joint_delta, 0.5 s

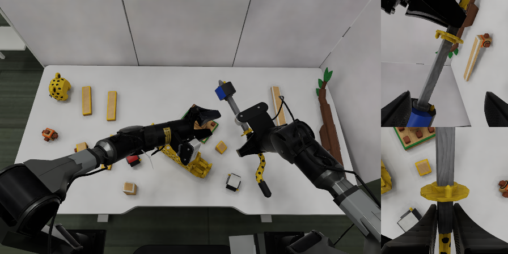R joints 28 77 -58 -8 56 3, 276 -183 213, 37 10 -92, 48 -87 10, 15. L joints -38 98 -54 56 -35 41, 312 -65 235, 36 -89 -28, -26 19 -95, 71. Camera 4 -2 856, 43 -1 -90, 2 -100 2

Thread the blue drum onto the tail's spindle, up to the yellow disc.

R391353542569534293485 L472505482414575382501
